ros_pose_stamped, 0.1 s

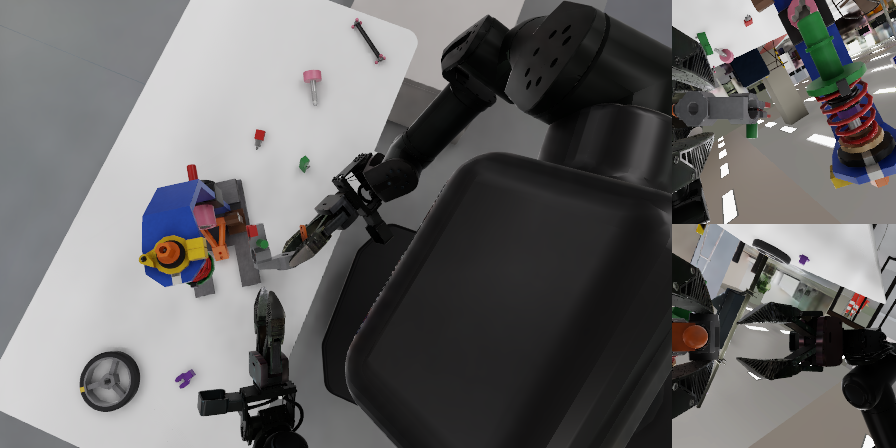R 275 -15 159, 35 92 17, -49 3 87, 42. L 282 54 167, 35 -91 21, -51 0 86, 42. Camera 161 16 958, 7 -16 -98, -93 -38 0
right_pose: {position: {x: 0.2751, y: -0.0154, z: 0.1589}, orientation: {x: -0.039, y: 0.643, z: 0.697, w: 0.315}}
right_gripper: {position: 0.0419}
left_pose: {position: {x: 0.2821, y: 0.0539, z: 0.1667}, orientation: {x: 0.628, y: -0.038, z: 0.324, w: 0.707}}
left_gripper: {position: 0.0421}

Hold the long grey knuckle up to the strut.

right_pose: {position: {x: 0.2772, y: -0.0085, z: 0.1618}, orientation: {x: -0.039, y: 0.637, z: 0.702, w: 0.315}}
right_gripper: {position: 0.0000}
left_pose: {position: {x: 0.2822, y: 0.0539, z: 0.1668}, orientation: {x: 0.628, y: -0.038, z: 0.323, w: 0.707}}
left_gripper: {position: 0.0435}
